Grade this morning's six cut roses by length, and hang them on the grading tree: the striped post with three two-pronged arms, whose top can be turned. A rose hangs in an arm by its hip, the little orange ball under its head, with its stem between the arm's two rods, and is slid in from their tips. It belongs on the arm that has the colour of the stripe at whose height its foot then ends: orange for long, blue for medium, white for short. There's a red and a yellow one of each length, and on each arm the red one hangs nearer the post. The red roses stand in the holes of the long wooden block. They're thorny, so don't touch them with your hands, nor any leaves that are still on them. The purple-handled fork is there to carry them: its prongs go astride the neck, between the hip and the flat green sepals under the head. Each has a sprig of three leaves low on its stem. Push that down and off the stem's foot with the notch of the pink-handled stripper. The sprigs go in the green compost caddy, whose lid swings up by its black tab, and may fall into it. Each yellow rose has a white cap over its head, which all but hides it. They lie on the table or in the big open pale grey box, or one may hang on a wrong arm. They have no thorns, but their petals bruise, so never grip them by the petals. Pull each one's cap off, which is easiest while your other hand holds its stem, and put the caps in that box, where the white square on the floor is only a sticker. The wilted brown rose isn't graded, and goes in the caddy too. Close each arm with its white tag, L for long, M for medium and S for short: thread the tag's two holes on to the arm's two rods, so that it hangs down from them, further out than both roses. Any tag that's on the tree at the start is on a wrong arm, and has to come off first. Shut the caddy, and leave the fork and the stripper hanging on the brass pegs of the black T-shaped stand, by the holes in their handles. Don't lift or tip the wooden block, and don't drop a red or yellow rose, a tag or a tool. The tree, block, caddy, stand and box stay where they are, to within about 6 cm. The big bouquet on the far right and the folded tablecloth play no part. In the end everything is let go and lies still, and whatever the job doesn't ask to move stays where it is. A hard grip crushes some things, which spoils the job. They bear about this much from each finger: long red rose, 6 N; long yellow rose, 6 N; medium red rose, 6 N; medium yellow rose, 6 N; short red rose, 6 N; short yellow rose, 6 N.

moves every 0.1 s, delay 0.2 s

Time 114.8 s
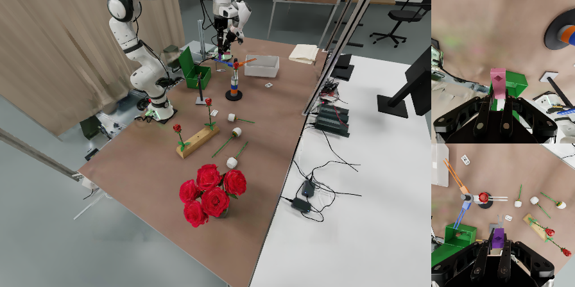C553 R498609506493600499500499400030e383550505 L504658613447585499501499400028e513549719

R428503442497496502490
R429506441496496502490
R430507439495496502490
R430510438495496503490
R430512438495495503490
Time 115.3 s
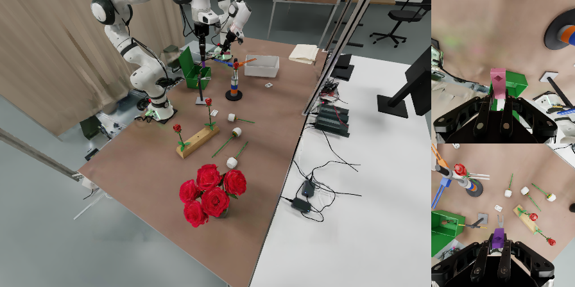C553 R473609483494600497506498400030e363555512 L504658613447585499501499400028e513549719

R431514438496495503490
R433516439497495503490
R436519438497496502490
R438522437498496502490
R444525434498495501490
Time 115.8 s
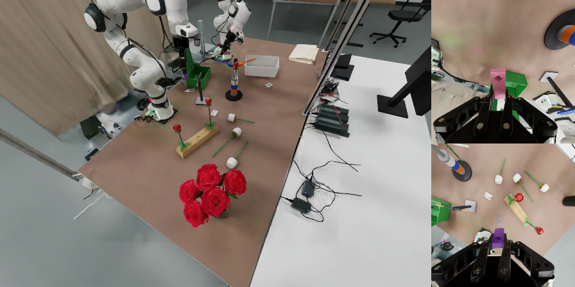C553 R449614459493600496512496401030e349562516 L504658613447585499501499400028e513549719

R448528433498495501490
R454530430499495501490
R458531428499495502490
R464531425499495503490
R470531421500495504490
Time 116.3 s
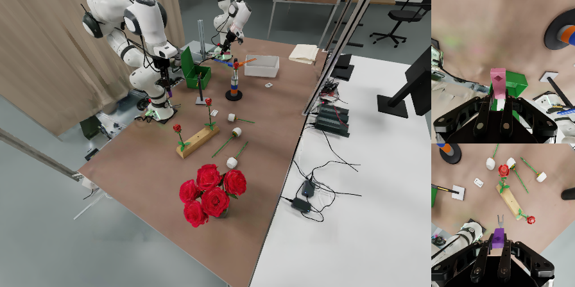C553 R428624435496600497519498402030e344566517 L504658613447585499501499400028e513549719

R479528422500495505490
R485525422500496506490
R490517429500497508490
R493510435499498509490
R498504448498498509490
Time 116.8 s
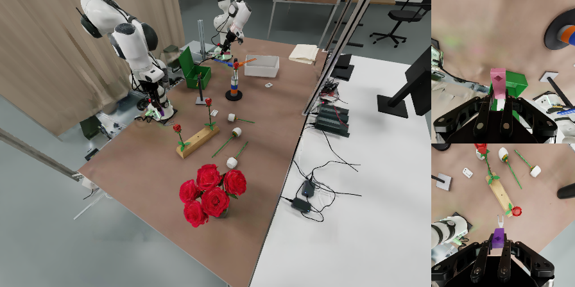C553 R418637411502600498525498403030e347561510 L504658613447585499501499400028e513549719

R503500460498498508490
R510497475498499507490
R516496486498499506490
R518495492499499505490
R518495495499500505490
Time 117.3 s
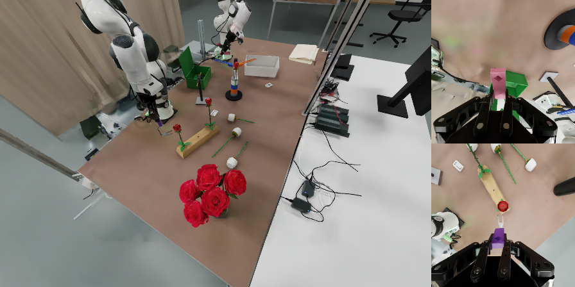C553 R418640398498600498527499404030e357555501 L504658613447585499501499400028e513549719

R514495494499501505490
R510495494499502505490
R508496493499502505490
R506496493499502505490
R506496492499502505490
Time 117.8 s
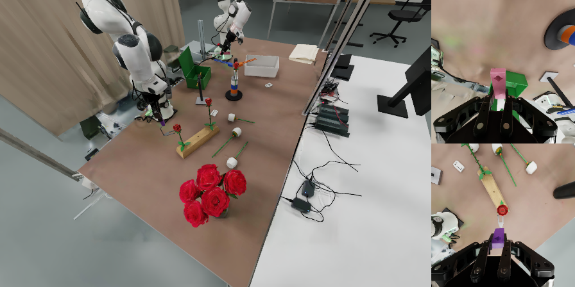C553 R421640399498600498529498404030e358555499 L504658613447585499501499400028e513549719

R506496492499502505490
R506496492499502505490
R506496492499502505490
R506496492499502505490
R505497493500502504490
R502499495500501504490
R499499498500501503490
R496499500
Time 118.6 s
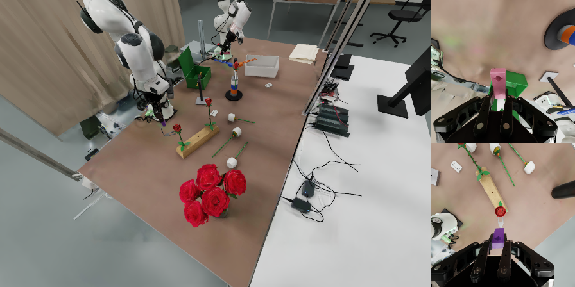C553 R424639397496600497528498404030e359554498 L504658613447585499501499400028e513549719

R496498501
R495498502
R495498502
R495498502
R495498502
R495498502
R495498502
R496498502
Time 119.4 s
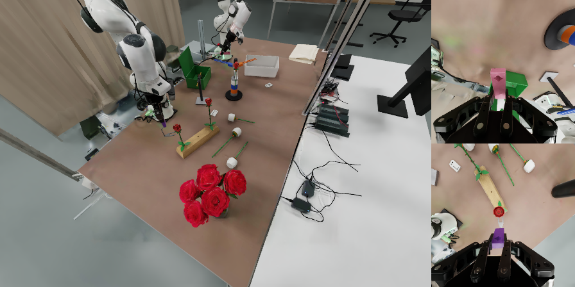C553 R424639396495600497527498404030e361553497 L504658613447585499501499400028e513549719

R496499501
R497499501
R497499501
R498499501
R500499501
R504499502
R508499504
R512499505
R515499505
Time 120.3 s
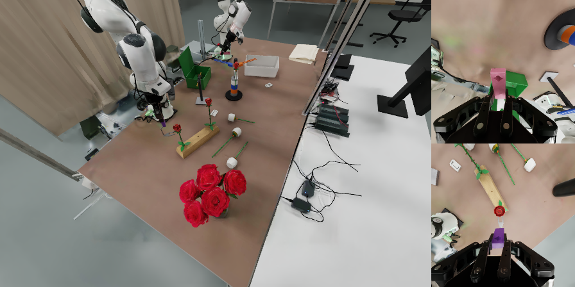C553 R424639397494600497527499404030e361553497 L504658613447585499501499400028e513549719

R517500506
R518501506
R519501505
R520502505
R521502505
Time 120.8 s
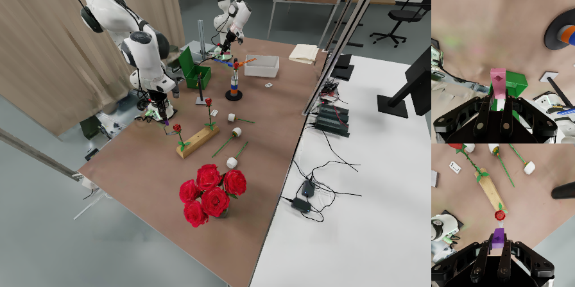C553 R428638399493600496528498404030e362553497 L504658613447585499501499400028e513549719

R520503504
R520503503
R515503502
R512503501
R509503500
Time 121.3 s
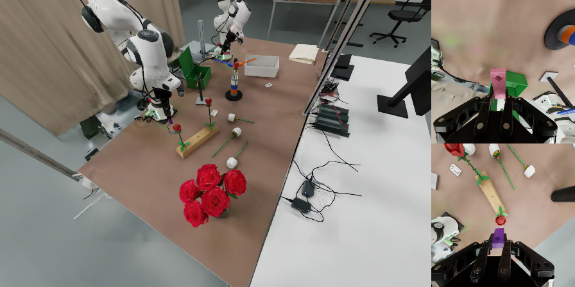C553 R433638400492600495528497404030e363553496 L504658613447585499501499400028e513549719

R508503500502501498490
R508502500502501498490
R506502499
R505502499
R505502499
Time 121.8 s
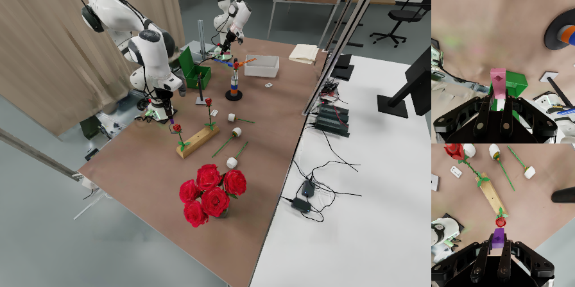C553 R434638401493600496527498404030e364552495 L504658613447585499501499400028e513549719

R505502499
R505502500
R505502500
R504502500
R504502500
R504502500
R504502500
R504502500
R504502499
R503502498
R502501498
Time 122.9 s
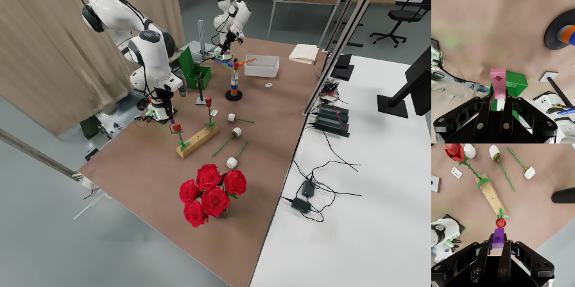C553 R435638401493600497527499404030e364552495 L504658613447585499501499400028e513549719

R502501498
R501500498
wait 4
R501499499
R501497499
R501494499
R501492500
R501488501
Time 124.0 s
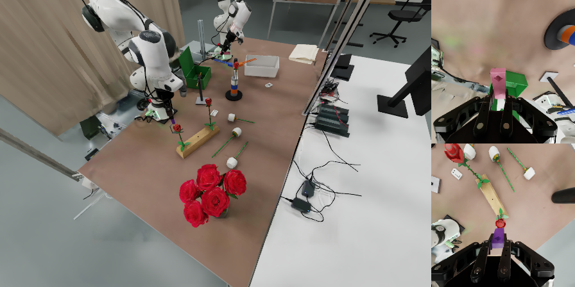C553 R436638400494600497526499404030e365552495 L504658613447585499501499400028e513549719

R500486502
R499481503
R499478504
R498476504
R498475504
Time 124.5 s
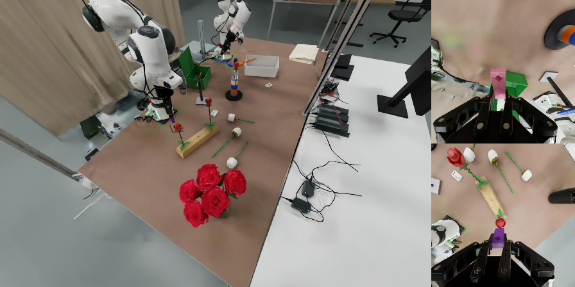C553 R436634399494600496526498403030e365552495 L504658613447585499501499400028e513549719

R497473504
R497470505
R497473505
R497478505
R497486505
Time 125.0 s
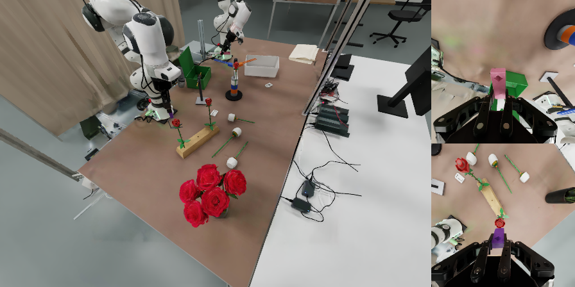C553 R437625399494600496525498403030e365552495 L504658613447585499501499400028e513549719

R497492505
R497496506
R497498506
R497498505
R497498505
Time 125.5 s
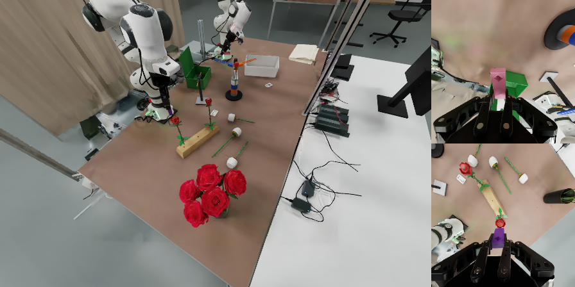C553 R437621399494600496525498403030e365552495 L504658613447585499501499400028e513549719

R496498505
R496498505
R497498505
R496498505
R497498505
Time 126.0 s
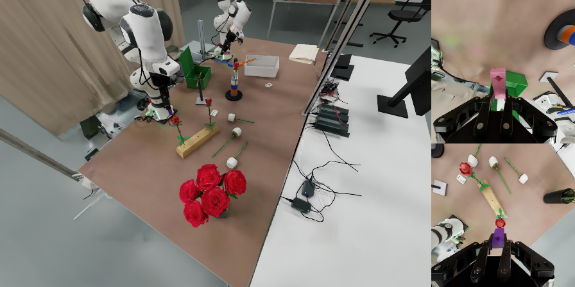C553 R437621399494600496525498403030e365552495 L504658613447585499501499400028e513549719

R496498505
R496498505
R497498505
R497498505
R497498505
R497498505
R497498505
R497497505
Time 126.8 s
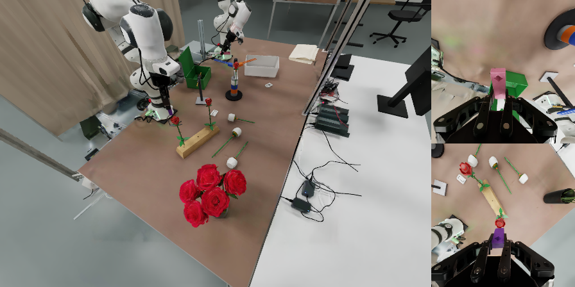C553 R437621399494600496526498403030e365552495 L504658613447585499501499400028e513549719

R498497504
R498497503
R499498502
R499498502
R499499502
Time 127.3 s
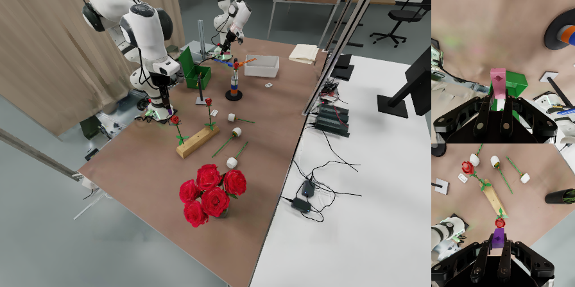C553 R436621400493600497527499404030e365552495 L504658613447585499501499400028e513549719

R499499502
R502499509
R504498516
R511498532500498499490
R515497545
R520499559499499499490
R522500567
R522501571499500499490
R522502570499500499490
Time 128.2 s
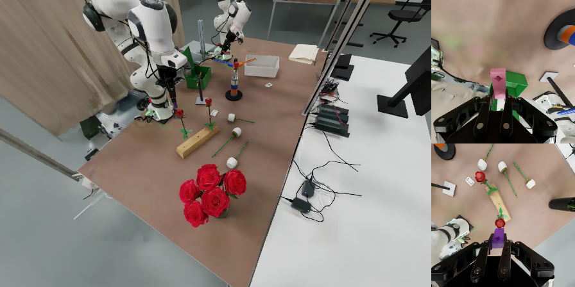C553 R443619412493600498531500405030e363553498 L504658613447585499501499400028e513549719

R522503568499500499490
R522503566498500499490
R523504565498500499490
R523504564499500499490
R523504563499500499490
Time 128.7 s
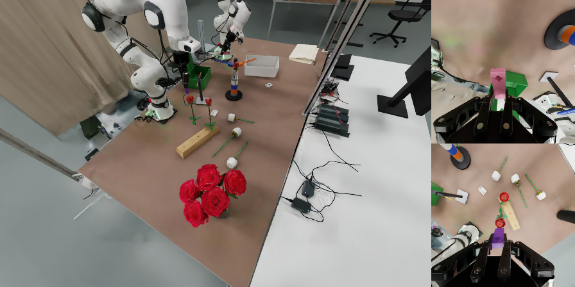C553 R455618439493600498534500406030e358555503 L504658613447585499501499400028e513549719

R522504562
R522504562499500499490
R522504562
R522504562499500500490
R523504561
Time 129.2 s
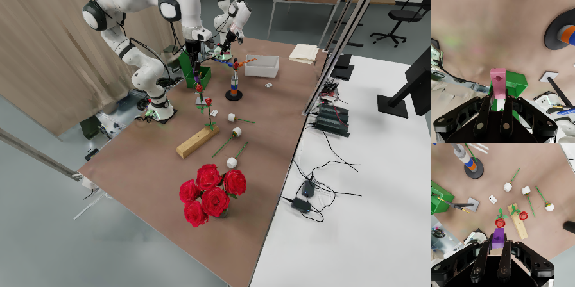C553 R466618465494600497538500408030e357555504 L504658613447585499501499400028e513549719

R524503560499500500490
R526502560
R527501561499500499490
R527501562
R525501563500500499490
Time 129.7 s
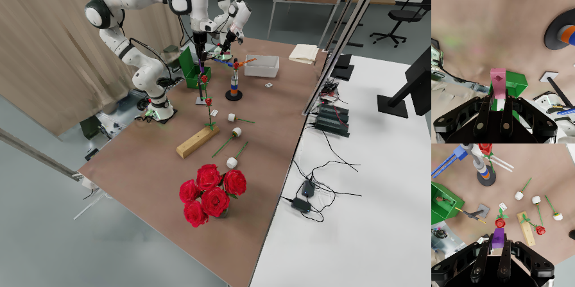C553 R473619492494600496542499409030e358555505 L504658613447585499501499400028e513549719

R523501563
R520500564500500500490
R517499565
R512497566500501500490
R508496566501501500490
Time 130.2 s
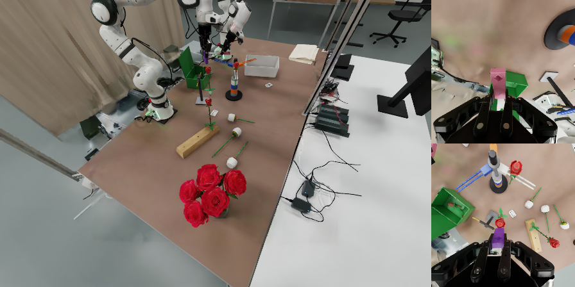C553 R478618518494600495545498411030e363554505 L504658613447585499501499400028e513549719

R503495566501501500490
R498493565501501500490
R492492564
R488490563500501501490
R484489561
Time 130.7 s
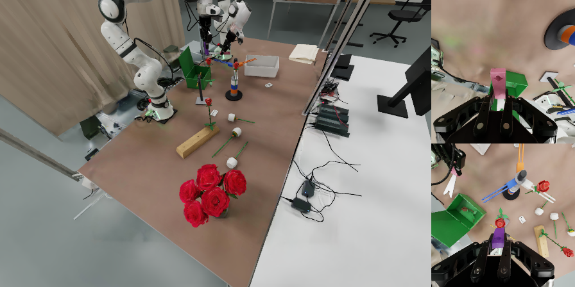C553 R477616545495600495548498413030e368552506 L504658613447585499501499400028e513549719

R481488561500501501490
R477486559
R475485557501501501490
R472484555
R470483553
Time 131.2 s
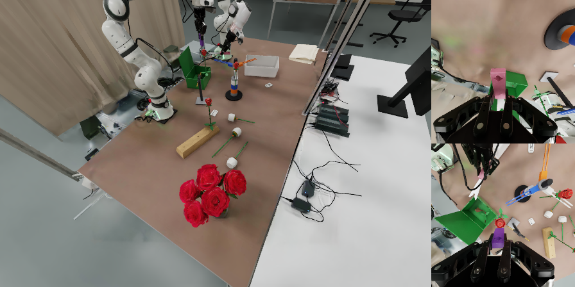C553 R467612571496600494551497414030e371552508 L504658613447585499501499400028e513549719

R468482549501502502490
R468481546e521497499
R473483538501502502490
R479486531501503502490
R489490521500503501490
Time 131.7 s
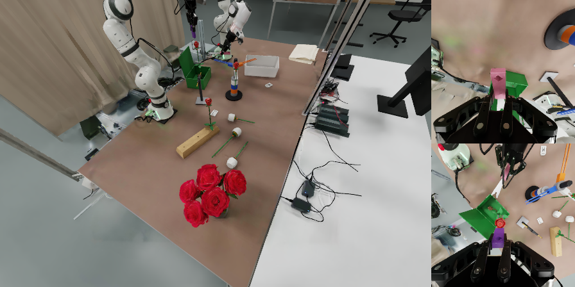C553 R451605591496600495553498415030e373552509 L504658613447585499501499400028e513549719

R496493514500503501490
R503496506499503501490
R507498501499504500490
R510500498499504500490
R511501497499504499490
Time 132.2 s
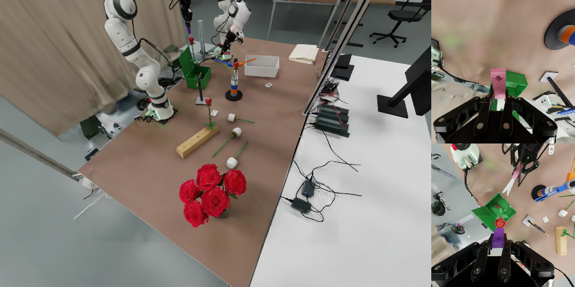C553 R443602599494600496554500416030e375552509 L504658613447585499501499400028e513549719

R511501497499504499490
R510501497499504499490
R510500497499504499490
R510500497499504499490
R510501497499504499490
R510501497499504499490
R510501497499504499490
R510501497499504499490
R510501497499504499490
R510500497499503499490
R509500498
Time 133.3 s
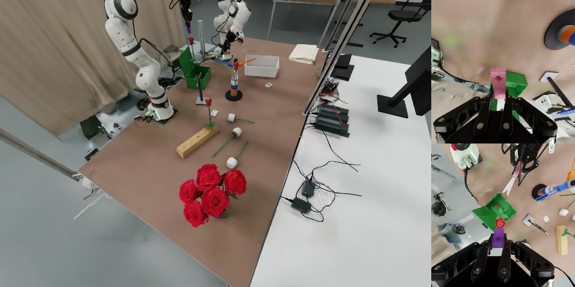C553 R443602599494600496553500415030e376551509 L504658613447585499501499400028e513549719

R506499500
R504499500
R503499500
R502499500
R502499500
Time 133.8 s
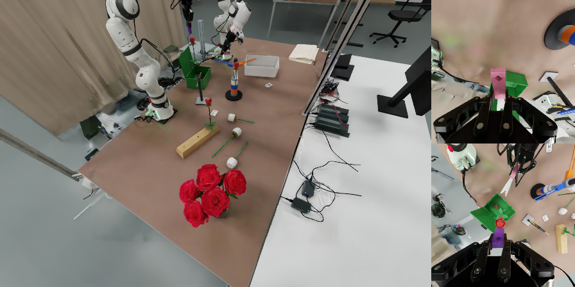C553 R445602599494600495551499414030e378551509 L504658613447585499501499400028e513549719

R502499499
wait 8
L495500497
L490501494
L478501486500500499490
L468502478500499498490
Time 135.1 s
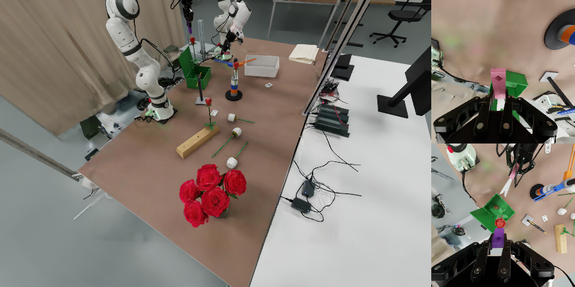C553 R446602599494600495551499414030e378551509 L504658614447585499500499400028e513549719

L460503471501497498490
L456503467501496498490
L458504469501496499490
L461504471500496499490
L464504478500496500490
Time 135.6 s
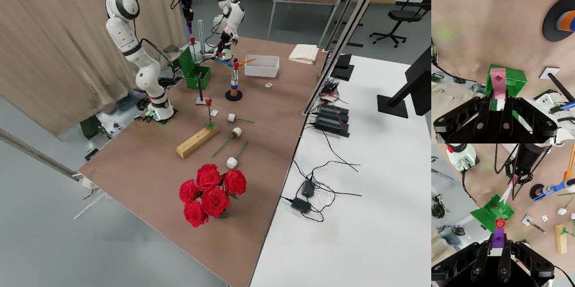C553 R446602599494600495551499414030e378551509 L493658608450587500499499400028e513549716

L466504484500496500490
L469504489500496501490
L472503492500496501490
L475502493500497501490
L477501493500497501490
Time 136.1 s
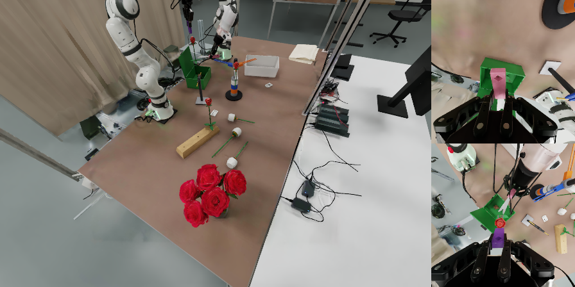C553 R446602599494600495551499414030e378551509 L480659603451587500499500400028e513550711

L478501492500496501490
L477501492500496501490
L479501492500496501490
L481501493500496501490
L486501493500496501490
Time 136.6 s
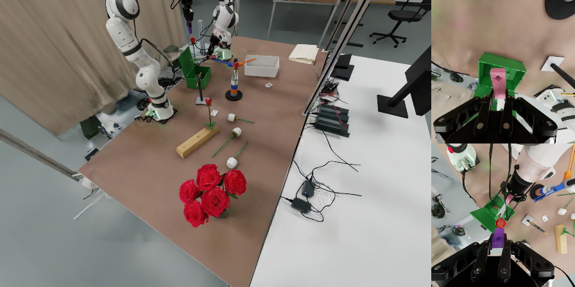C553 R446602599495600495551499414030e378551509 L473660603451587500499500400028e513550711

L491501493500496501490
L494506493500496501490
L495512493500496501490
L495522494500497501490
L495531495500497501490
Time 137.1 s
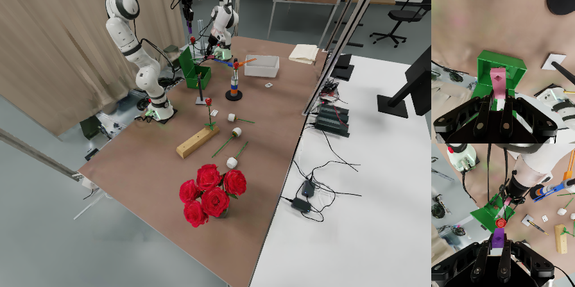C553 R446602599495600495551499414030e378551509 L470660602451587500499500400028e513550710

L495537496
L496541498
L496542500
L497542501
L497541501
